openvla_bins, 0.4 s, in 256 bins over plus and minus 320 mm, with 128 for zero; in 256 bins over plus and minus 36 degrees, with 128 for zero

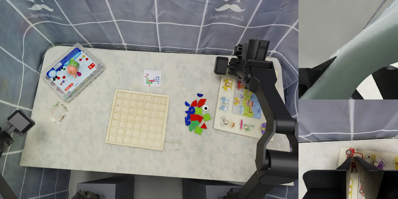R 335 -134 860, 10 -31 95, 99 11 -7, 7. L -427 119 692, -23 6 97, 68 -71 20, 60. Camera 851, -3 -30 -95

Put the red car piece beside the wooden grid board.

78 117 133 127 113 82 0 128 128 128 128 128 128 178
